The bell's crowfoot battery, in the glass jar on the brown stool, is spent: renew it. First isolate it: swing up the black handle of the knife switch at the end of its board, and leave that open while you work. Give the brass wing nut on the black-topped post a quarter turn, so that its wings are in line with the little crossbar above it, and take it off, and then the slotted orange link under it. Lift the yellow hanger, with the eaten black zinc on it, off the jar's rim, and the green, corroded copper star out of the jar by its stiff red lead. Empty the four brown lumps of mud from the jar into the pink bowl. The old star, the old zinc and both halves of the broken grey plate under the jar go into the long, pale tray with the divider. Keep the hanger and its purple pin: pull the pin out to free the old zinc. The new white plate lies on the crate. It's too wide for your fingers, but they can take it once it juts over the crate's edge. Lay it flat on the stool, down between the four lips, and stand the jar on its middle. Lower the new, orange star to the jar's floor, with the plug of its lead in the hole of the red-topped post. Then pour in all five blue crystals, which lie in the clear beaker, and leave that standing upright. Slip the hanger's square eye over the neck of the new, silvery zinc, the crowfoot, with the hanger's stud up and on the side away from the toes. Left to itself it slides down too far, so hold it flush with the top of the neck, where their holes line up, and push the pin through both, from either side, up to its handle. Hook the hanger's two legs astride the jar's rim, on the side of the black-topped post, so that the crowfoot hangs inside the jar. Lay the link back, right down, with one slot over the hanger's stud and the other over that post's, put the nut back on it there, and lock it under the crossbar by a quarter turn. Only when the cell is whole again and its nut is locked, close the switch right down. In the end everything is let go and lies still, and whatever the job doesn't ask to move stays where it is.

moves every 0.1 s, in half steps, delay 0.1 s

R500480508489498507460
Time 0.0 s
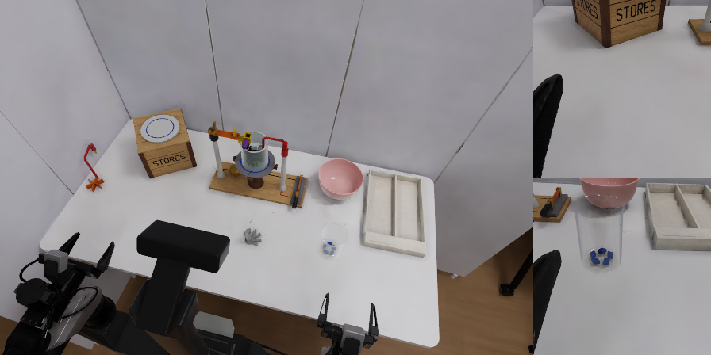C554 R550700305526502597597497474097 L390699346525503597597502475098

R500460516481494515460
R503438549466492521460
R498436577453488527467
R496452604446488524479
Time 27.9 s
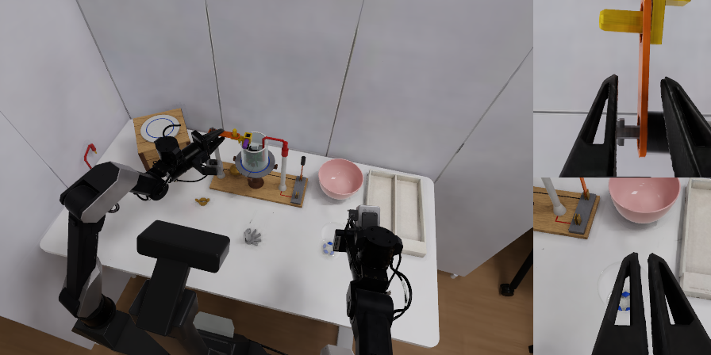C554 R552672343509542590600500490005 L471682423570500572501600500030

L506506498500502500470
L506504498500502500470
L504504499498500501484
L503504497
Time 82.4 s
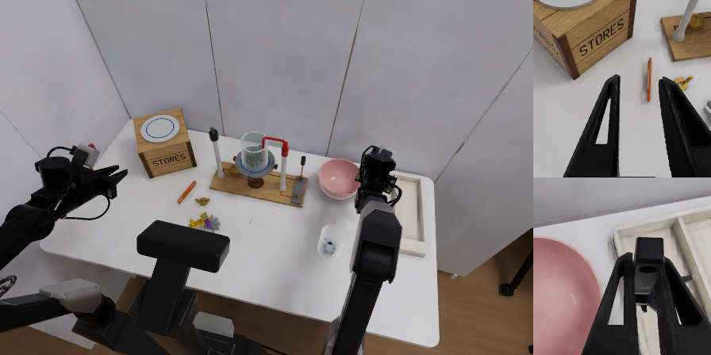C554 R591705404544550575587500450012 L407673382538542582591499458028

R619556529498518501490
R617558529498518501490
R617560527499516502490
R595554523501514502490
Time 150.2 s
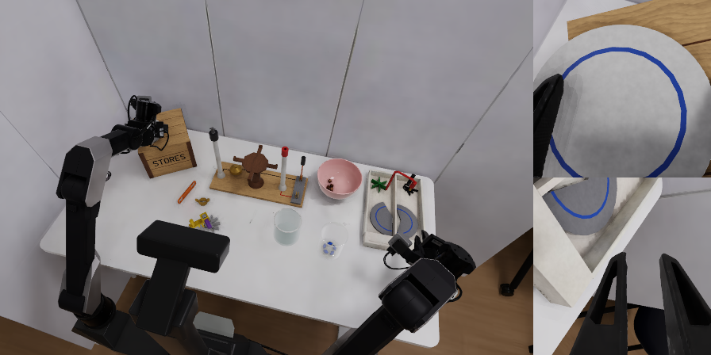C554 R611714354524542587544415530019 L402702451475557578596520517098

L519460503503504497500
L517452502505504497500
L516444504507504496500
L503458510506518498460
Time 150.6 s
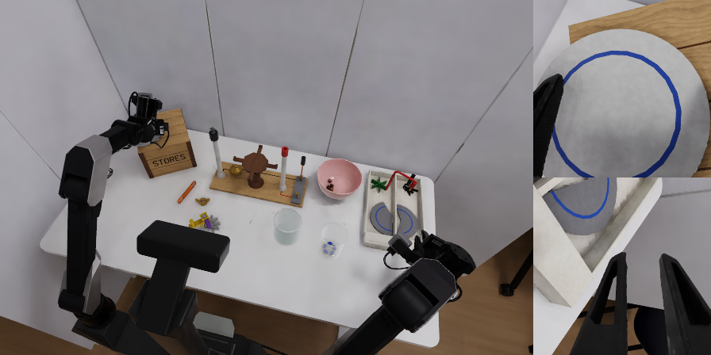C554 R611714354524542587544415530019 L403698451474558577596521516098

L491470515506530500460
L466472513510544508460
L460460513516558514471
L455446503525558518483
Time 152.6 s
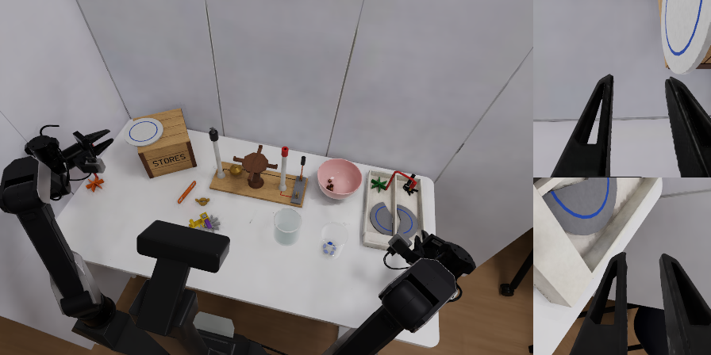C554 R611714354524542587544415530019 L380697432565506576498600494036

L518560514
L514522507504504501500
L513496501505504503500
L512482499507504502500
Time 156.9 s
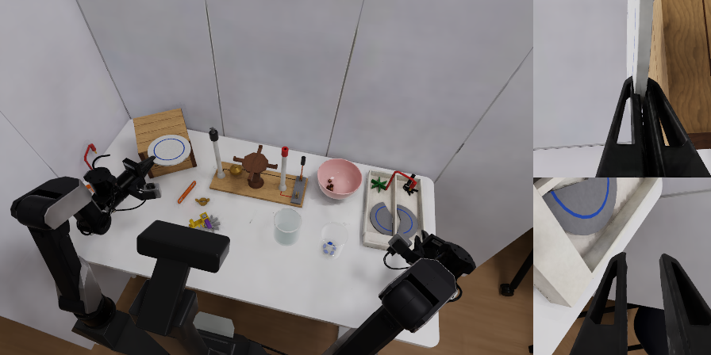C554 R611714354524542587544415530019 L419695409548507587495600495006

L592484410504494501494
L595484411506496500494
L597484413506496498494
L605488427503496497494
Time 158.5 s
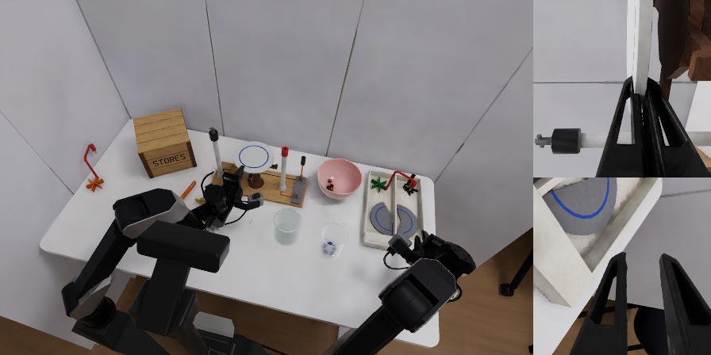C554 R611714354524542587544415530019 L484704408535501594499600500006

hold
L498488501
L499486502
L499486502
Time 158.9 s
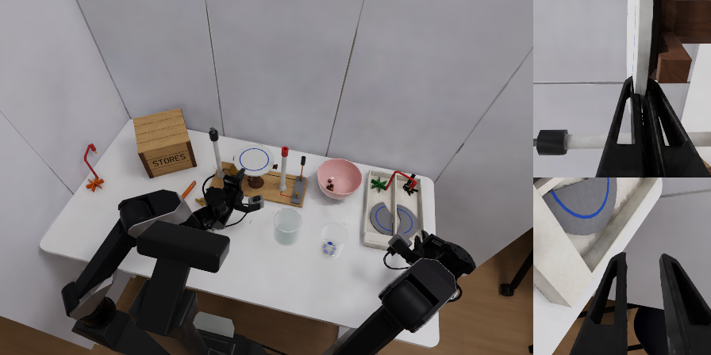C554 R611714354524542587544415530019 L484707408535501594498600499006

L498486501
L498490501
L500494500
hold
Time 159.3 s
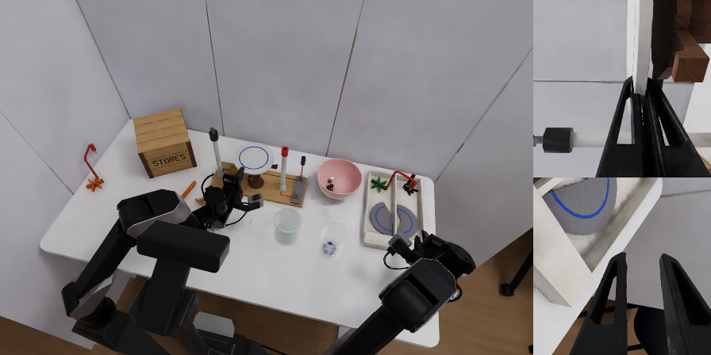C554 R611714354524542587543415530019 L484705408535500594500600500006

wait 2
L505502497
L513504493498502499494
L511506493
L507506494
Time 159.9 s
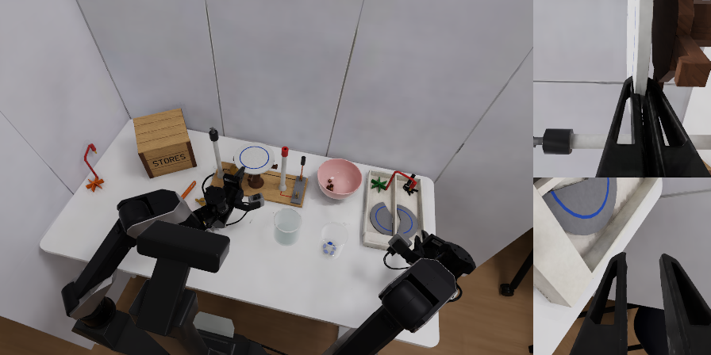C554 R611714354524542587544415530019 L484705408535500594501600500006

L503504497
L501504498
L501504498
L501504498
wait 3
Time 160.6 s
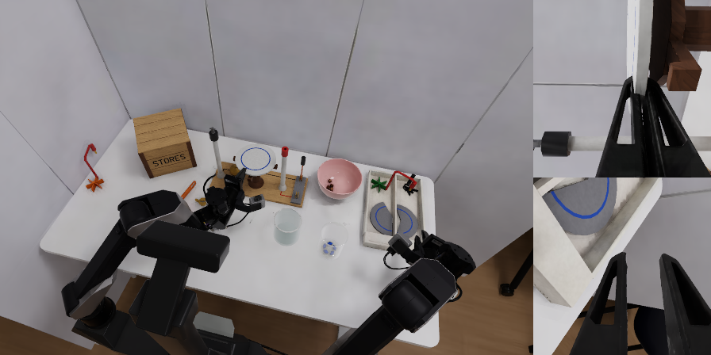C554 R611714354524542587544415530019 L485705407535501594500600499006

hold
L497504503
L493506504501498502494
L493506504
L495504503
L497502503
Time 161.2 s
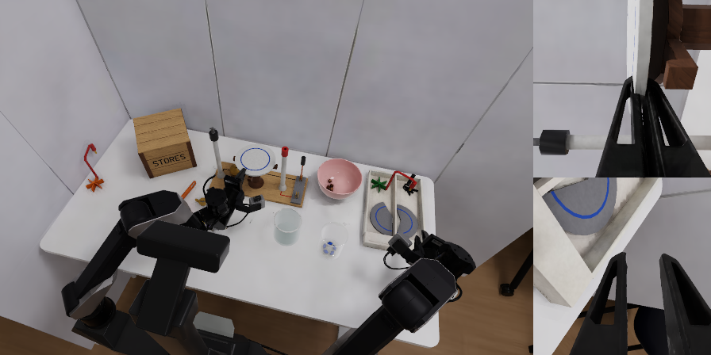C554 R611714354524542587544415530019 L485706407535500594501600499006

L497500503
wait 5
L501500502
L503500503
L503510503
L502520501
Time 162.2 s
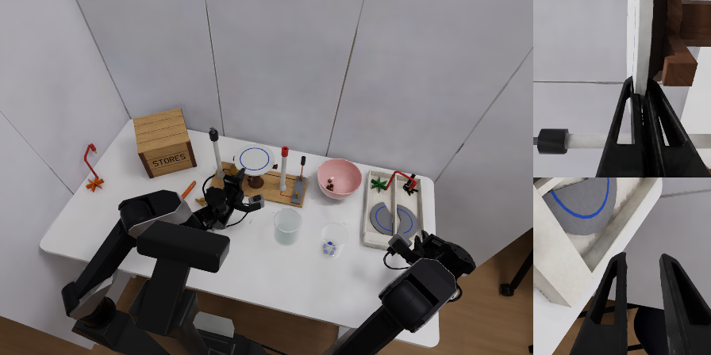C554 R611714354524542587544415530019 L484706408535501594500600499006

L500520500
L500522500
L500516500
L500510500
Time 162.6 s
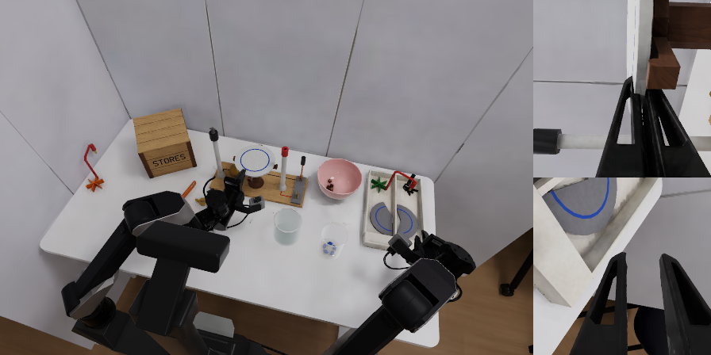C554 R611714354524542587544415530019 L485708408535499594502600500006

L500510500
L500510500
L500510500
L500508500
L500508500
L500508500
L500508500
L500506500
L500506500
L500506500
L500506500
L500506500
L500506500
L500506500
L500506500
L500506500
L500504500
L500504500
L501504496
L502504493
L502506493
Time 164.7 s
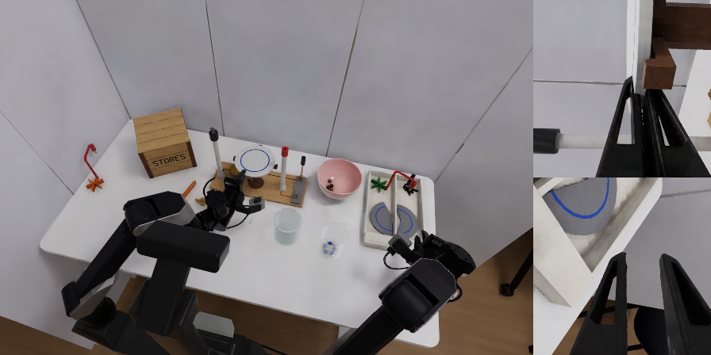C554 R611714354524542587543415530019 L485709408535499594501600500006

L501504496
L501504496
L501504496
L501504496
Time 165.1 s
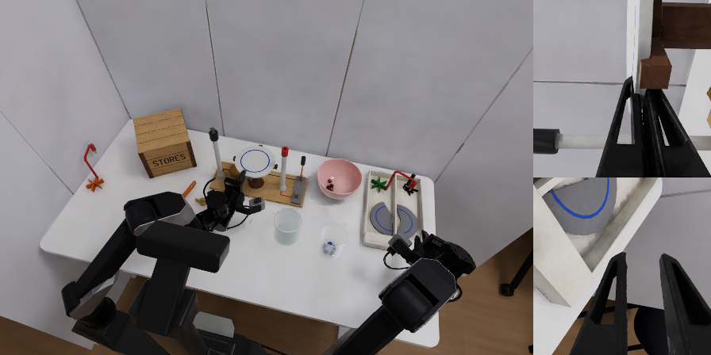C554 R611714354524542587543415530019 L485709407535499594501600500006

L501504496
L501504496
L501504496
L501504498
L501504498
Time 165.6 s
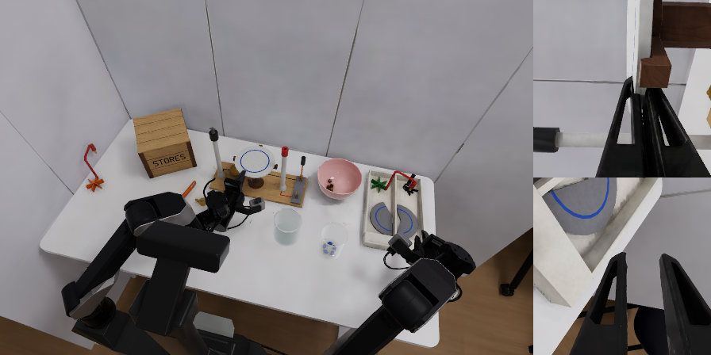C554 R611714354524542587543415530019 L484709407534499594501600501006

L501504498
R491480490500500500540 L501504498501502502514
R483462482500500500540 L501504498501502502514
R469424469504502499540 L490496476494500502511
R456400460506502498540 L478482454492500500500
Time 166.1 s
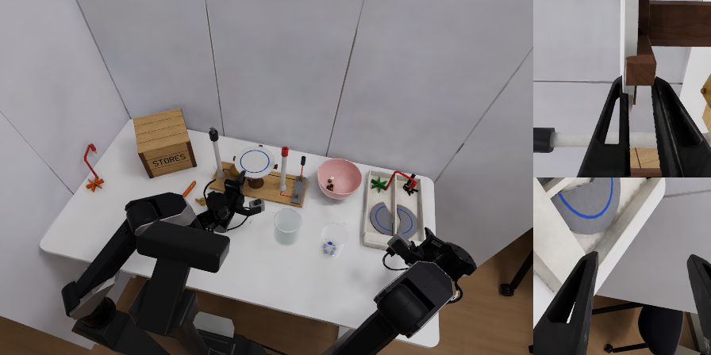C554 R607711350523545586546417531064 L484711406534501594500600498020

R428404463512508507533 L441468464484488488500
R406422471517514516517 L408454489480476472500
R381458482517516525505 L388428505488466462505
R372476492520516528500 L382418506491464457505
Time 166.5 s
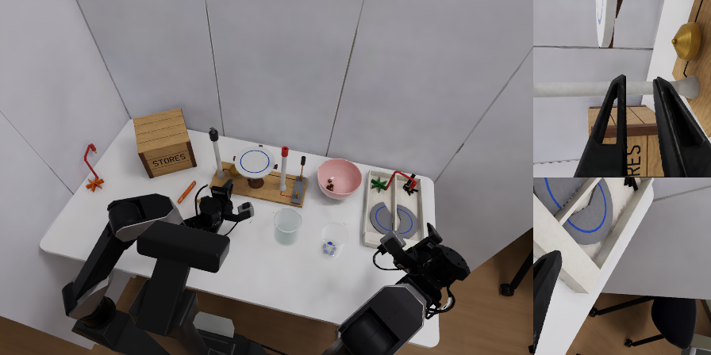C554 R595699345526542587559421520097 L471711400524513596508598484022

R368488500522514527500 L382432500493464458500
R364494503522512529500 L379434495498464461500
R360498504523510531500 L381440488500464461500
R356500505523506531500 L380444484502464462500
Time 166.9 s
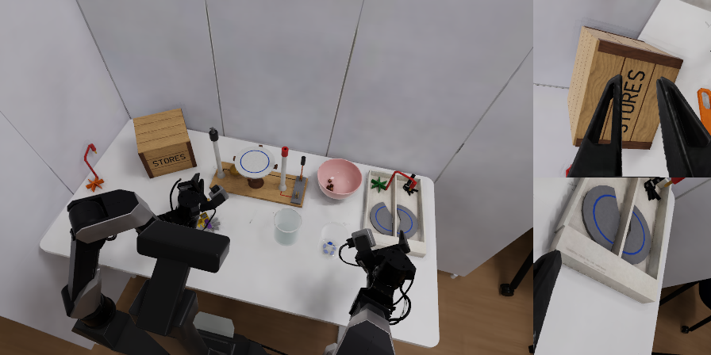C554 R572698343536536586579439493097 L445703398499518598539590483025

R353504506523504533500 L382448477507466463500
R349510507522506538500 L383454473509466463500
R340512505523508541500 L381462473513462462500
R330514505522510544500 L380466478517460461500
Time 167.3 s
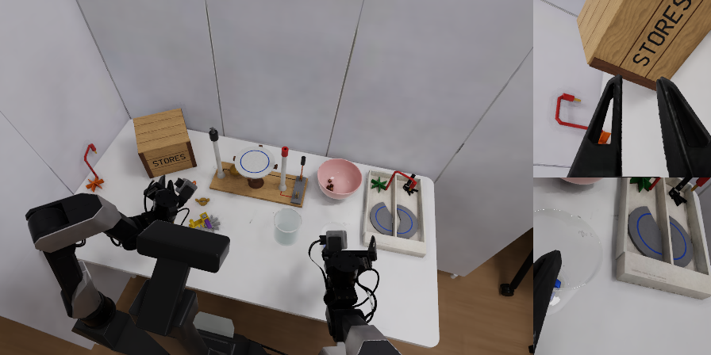C554 R556698343539531587587457477097 L424700393481519596558581496025

R320522506522512544500 L385478503521454455500
R314524508523512541500 L387484526525448452500
R320546516519508534500 L399498556525446454500
R337564524512502524500 L410504575526446456500
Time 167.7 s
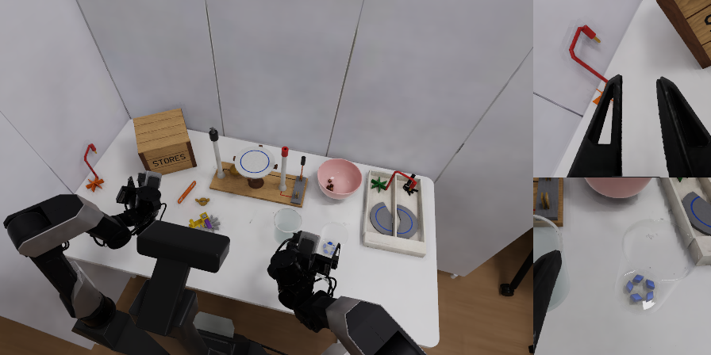C554 R528701345543528586590497456097 L400700395452517586576556531025

R392596537500498506500 L412514583529448459500
R440610549495498495500 L409516580530450465500
R474600542494500491500 L403520571531454469500
R490586532492500492500 L397520564534456470500
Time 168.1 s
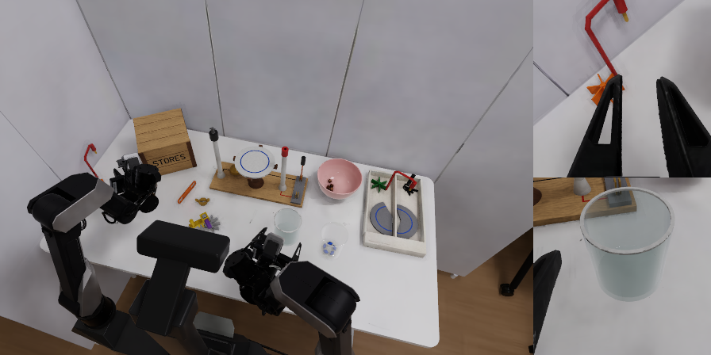C554 R512716353541528587590503456097 L382707409430519569571531564025

R498552515495500495500 L392524555537456474500
R503526503495502497500 L391524549536458478500
R502510499 L410518536529468484500
L430506525526476487500
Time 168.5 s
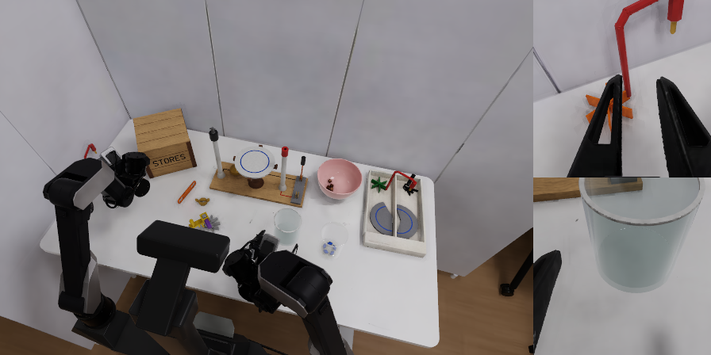C554 R512722355542530586590500456097 L365715417417519553555511583025

L463490516519488493500
L487478512512496497500
L497476511512500497500
L499474511512500497500
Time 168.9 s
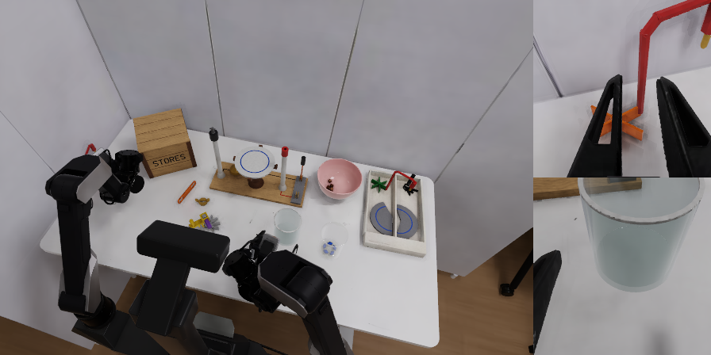C554 R512722355542530586590499456097 L358718418414519547549505587025

L499474511512500497500
L498474509512500499500
L500480506510500499500
L499490502
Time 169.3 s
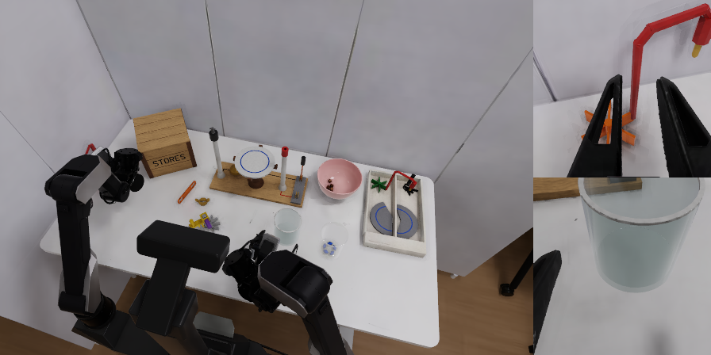C554 R512722355542530586590500456097 L359715419414518548549501587025

L498496501
hold
hold
hold
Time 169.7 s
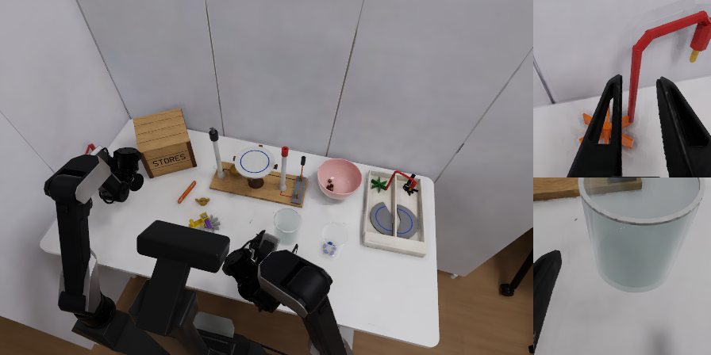C554 R512722355542530586590500456097 L358715419414517548549500587025

hold
hold
R505514511 L489502507
R510528522 L480504511
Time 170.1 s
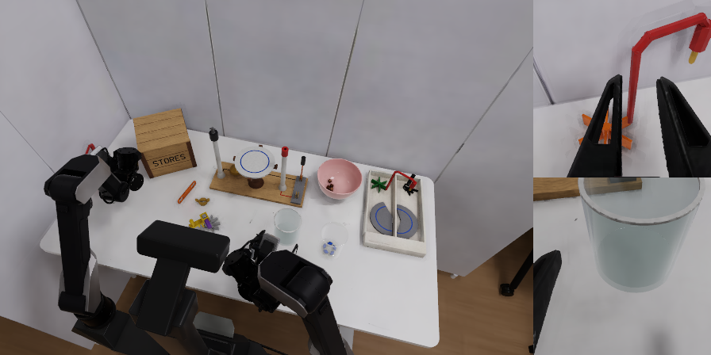C554 R512722356542530586590501456097 L358715420414517548549500587025

R520534530 L473508513
R525536533497500495500 L473512515
R526528537 L473512515
R528526536 L475510515
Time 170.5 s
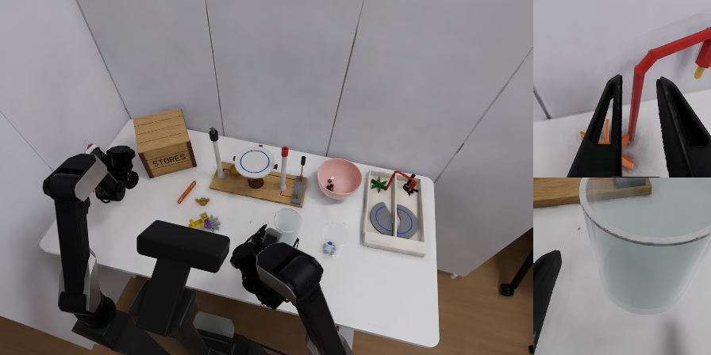C554 R514726362540529587590502457097 L353715422414517548549499587025

R527522538 L484508510
R527520538 L495504505
R517514525 L501504502
R510510508
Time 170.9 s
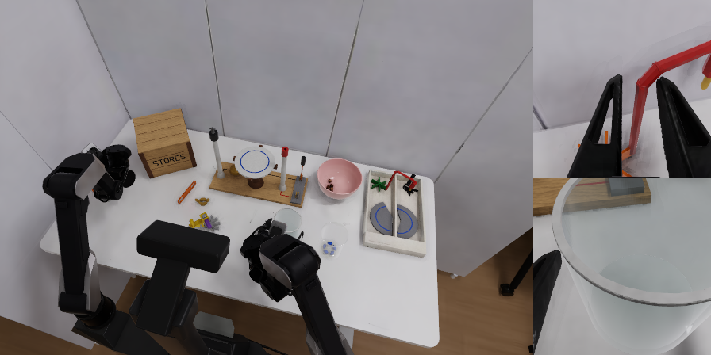C554 R518730370542530586590500456097 L351716423414517548548499588025

R502504499500502500460 L501504502498500499475
R500502500500500500460 L501504502498500499475
R500502500500500500460 L501500502500500500488
R500502500499500498460 L500498500502500499493
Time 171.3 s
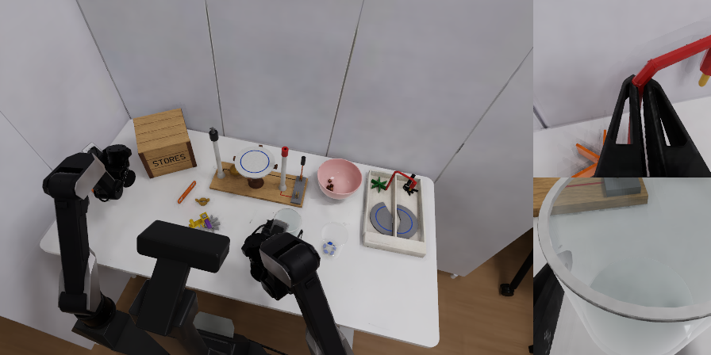C554 R519730370542530586590500456084 L351716424414518548549500587007

R500502500499500498460 L500500500500500500493
L500500500500500500493
hold
hold
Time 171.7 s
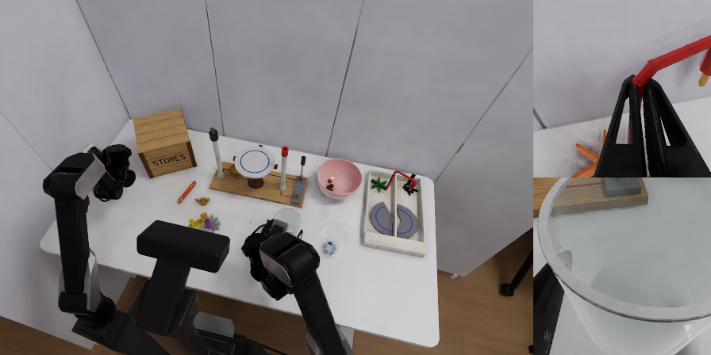C554 R519730370542529586590500456084 L351716424414517548549500587007

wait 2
R498476499 L506476498
R498450499 L510450499
R491418513503496503490 L522422498504508499493
R483388529508492508490 L536408497506514500493
R474370550511488510490 L567416487504532499493
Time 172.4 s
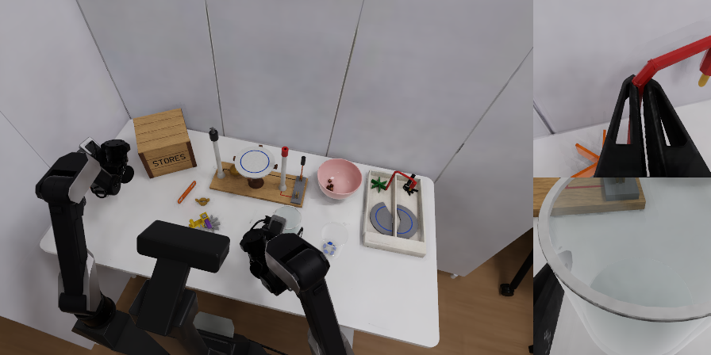C554 R517723371539534586592495460084 L354706423416518551552501586007

R470366560511486510490 L592430480502548499493
R470366566509486512490 L603434473502554499493
R469370564509486510490 L604436473504554499493
R470372566508484508490 L604434471504554499493
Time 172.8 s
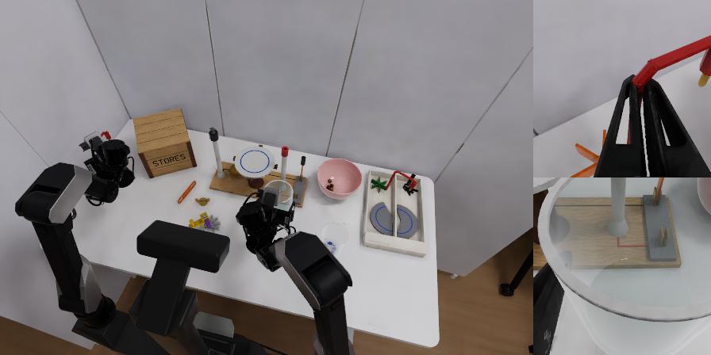C554 R510703383528535589596497471084 L373694420439519577579501562007

R468380568506484507490 L606434470504556499493
R467394579508480506490 L604432471504556499493
R461408589508474506490 L604430473505554497493
R463460596509468504490 L604430473503554497493
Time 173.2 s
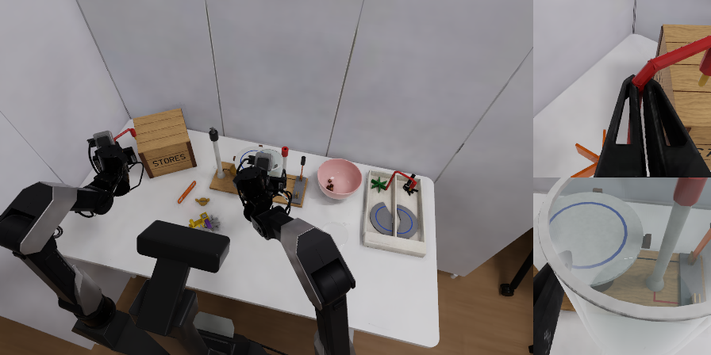C554 R501686398511536593599500488084 L394683415474519595596501527007

R463500603511464501490 L604428473504556499493
R470538589508468500490 L604426471506556498493
R470552576506472500490 L602428471505554497493
R489546546504486501490 L602430471503554497493
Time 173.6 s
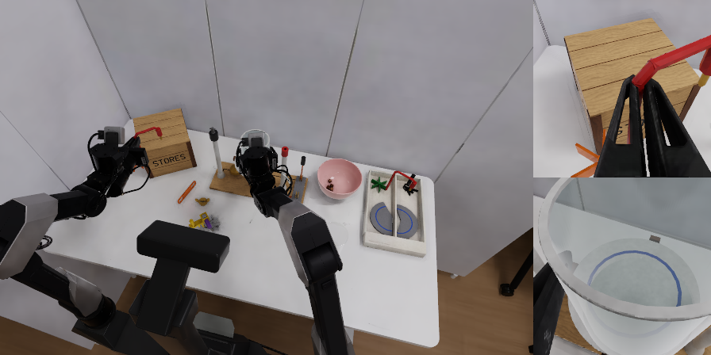C554 R492691414486533594599500514084 L415671409513520597599500486008

R510534524 L602430471504554499493
R512508507 L581442477504542499493
R507486502 L562456484503532497493
R504486501 L533476493502516499493
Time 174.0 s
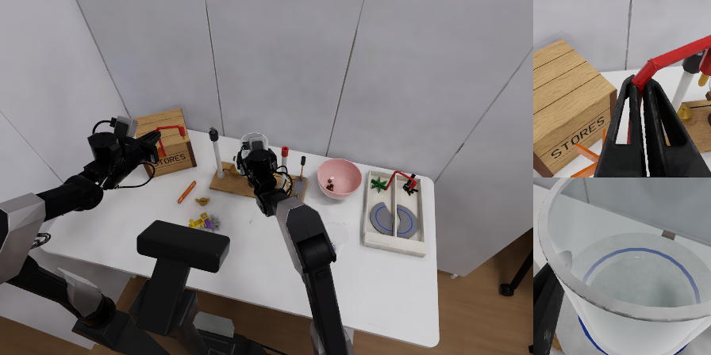C554 R493697417486532594599500515084 L432661405543519588590499456008

R502484501 L512488499
R504484501 L502496499
R502486499 L502496499
R502486499 L502496499
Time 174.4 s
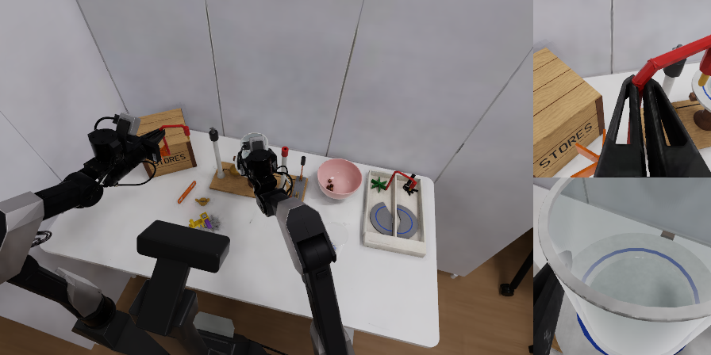C554 R493697417486532594599500515084 L433661405544519588589499455008

R500486500 L502496499
R500488500 L502494499
R500490500 L502496499
R500492500
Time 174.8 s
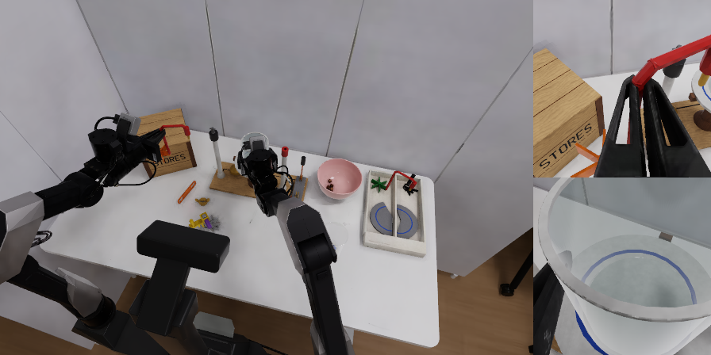C554 R493696417486531594599500515084 L433660405545518588589500455008

hold
hold
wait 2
R497502505
R496504509
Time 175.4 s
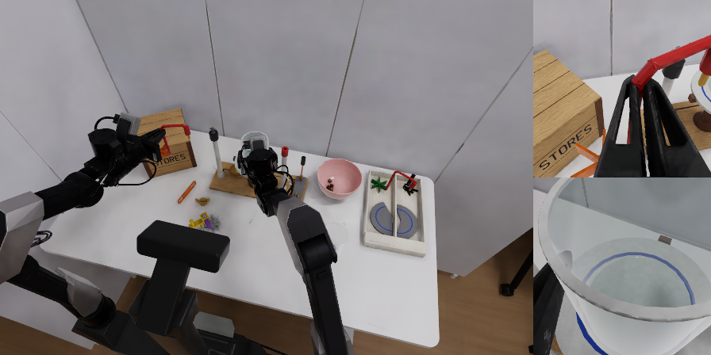C554 R493696417486530594599500515084 L433660405545518588589500455008

R496512509
R499526504
R498524501
R500518500
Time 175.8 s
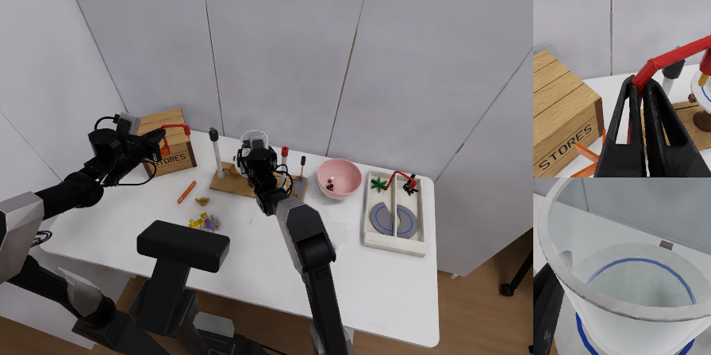C554 R493697418486530594599500515084 L433660405545518588589500455008

R500510500
R500508500
R498508501
R498508501
R498506501
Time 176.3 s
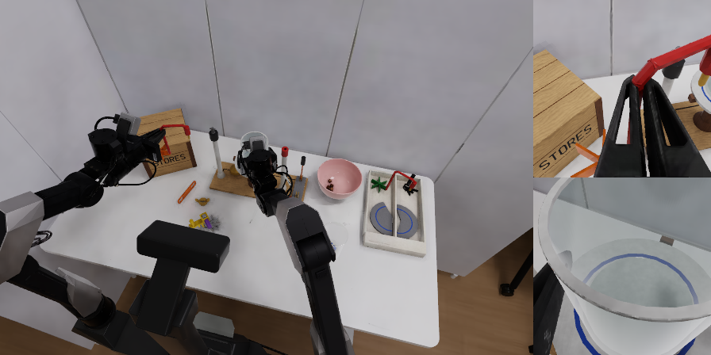C554 R493697418486530594599500515084 L433660405545518588589500455008

R500504500
hold
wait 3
R498500501500500500515 L522492505500504500493
R498498501500500500515 L543486507500508500493
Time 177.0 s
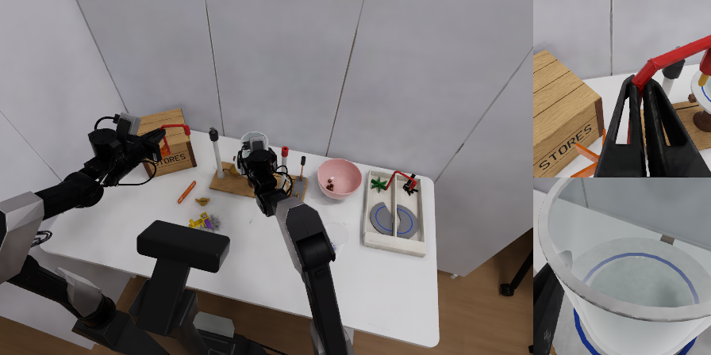C554 R493697418486530594599500515084 L434660405545518588589500455008

R500490477500500500512 L579476510500514500493
R504490451 L603470512500518500493
R507480438 L618472517499518498493
R504472437 L619480518499518498493
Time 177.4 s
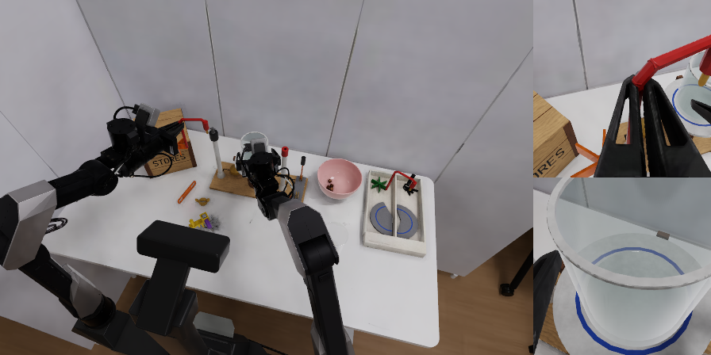C554 R494695413486529595599500515097 L452654407554518582584500446008

R518480427500508500500 L621492518500516500493
R534492417500518500500 L621498518500516500493
R550508406498530499500 L621506520500514500493
R560516399498538501500 L620510522500514500493
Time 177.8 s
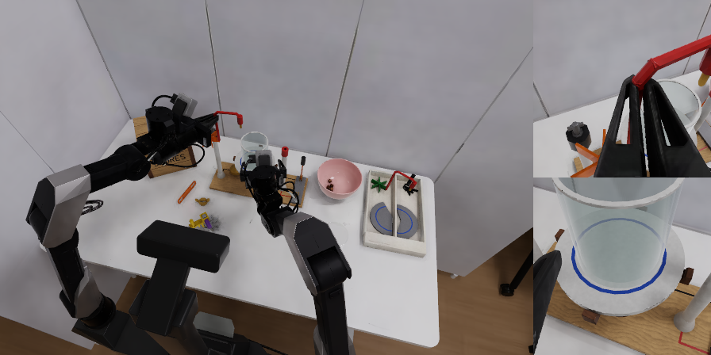C554 R500693401496529596600500505097 L472653411561518577578500438008

R562522397498540501500 L619512520500514500493
R562526399498540499500 L619512520499512498493
R562526399498540499500 L592510521499510498493
R563528401498540499500 L566508522500506500493
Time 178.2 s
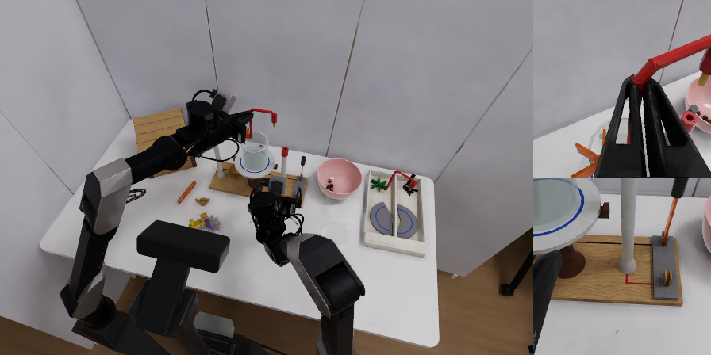C554 R514697382525529592596501473097 L495656415567518572573500432008

R563526401498540499500 L534504510
R563528401497540497500 L517490495501504498493
R563528403497540497500 L506488490
R563530403497538497500 L500488494
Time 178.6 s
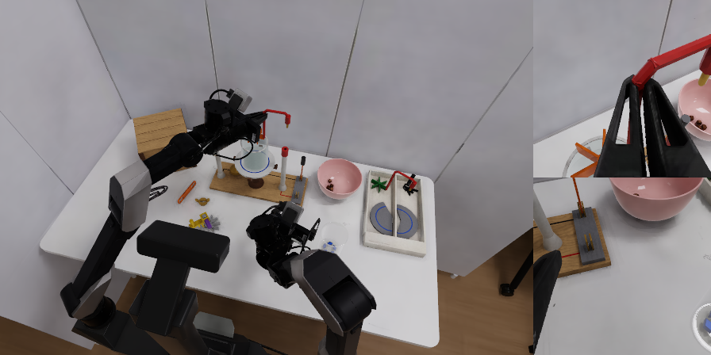C554 R530703361556529578581503441097 L502657417569519570571499430008

R561542410497536495500 L499494498
R557554417495534495500 L499492498
R534564450490518492500 L499494498
R512566482489504488500 L499496498
